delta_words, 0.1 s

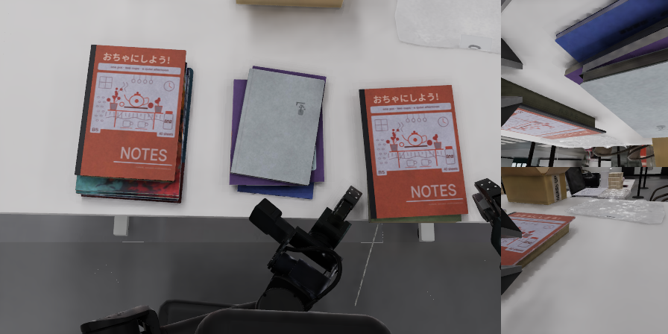R 424 1092 197, -27 50 82, 16 86 -48, 29. L 185 1128 190, 52 49 70, 28 -87 40, 28. Camera 1152, 0 98 22, 100 0 0

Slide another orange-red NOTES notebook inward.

R right 1 up 1 away 1 tipaway 0 close 1 L down 3 tipleft 1 open 1
